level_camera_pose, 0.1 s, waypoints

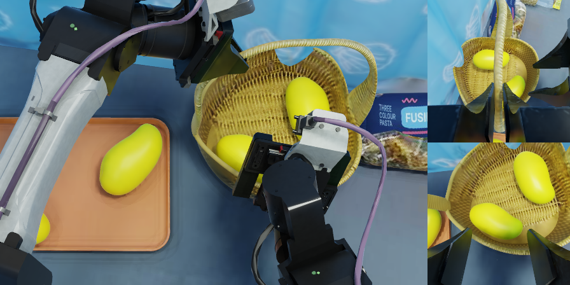R 87 913 297, -1 50 87, 97 23 -12, 72. L 32 793 389, 89 44 11, 18 -12 -98, 9. Camera 1047, 0 94 33, 100 0 0
R522728324499550587597523488072 L508698347589544511518488402009

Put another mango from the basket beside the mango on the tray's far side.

R532724330492545589600509504071 L508698347589544512519488403000
